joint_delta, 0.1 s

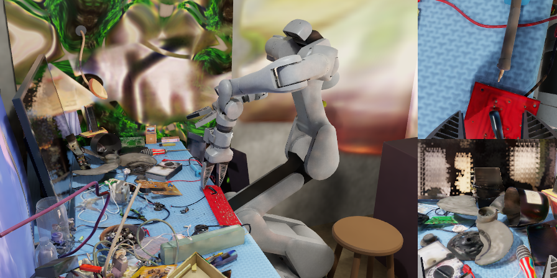R joints -144 5 8 -168 5 -25 6, 355 -260 179, 93 -1 -36, -2 -100 -2, 119. L joints -31 49 117 -129 -81 59 4, 397 86 34, 13 -18 -97, -98 -18 -10, 58. Camera 965 1626 817, -32 -88 -34, -94 34 0

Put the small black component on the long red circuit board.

L476510491495487514485501
